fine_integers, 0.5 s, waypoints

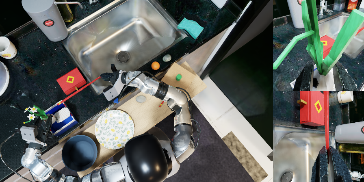R 397 66 136, 50 76 -43, 51 14 85, 4. L 293 325 167, 87 -46 -17, -46 -89 2, 26. Camera 4 45 1070, 29 -10 -95, -33 -95 0
39720,6624,13579,11577,22826,16081,393,29319,32541,16734,21318,-4999,17804,2633

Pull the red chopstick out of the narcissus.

38348,2728,11042,14587,24012,14374,0,24443,25015,17215,20980,-4882,18083,0
